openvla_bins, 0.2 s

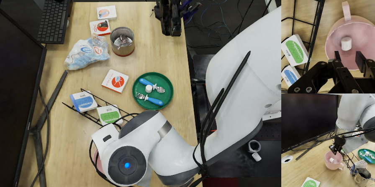R -94 208 686, -20 24 95, -22 94 -28, 33. Camera 851, 0 -37 -93

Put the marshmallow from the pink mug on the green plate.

127 132 130 128 127 127 93
